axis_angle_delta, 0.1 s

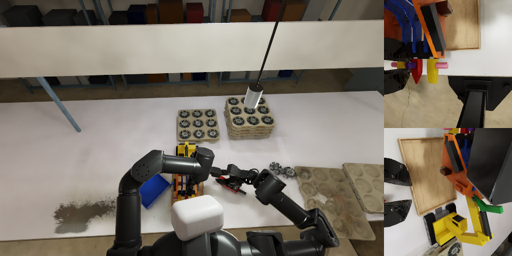R 416 -156 237, 39 60 -70, 92 -34 22, 24. L 322 26 249, -31 26 -91, -94 3 33, 9. Camera -57 16 1258, 64 -3 -77, -5 -100 0

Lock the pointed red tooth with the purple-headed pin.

right position: 0.0 0.0 0.0; rotation: 0.10 0.08 -0.99 0.1; gripper: 2.4
left position: -0.2 0.1 -0.4; rotation: 0.51 0.63 0.58 0.7; gripper: 0.0
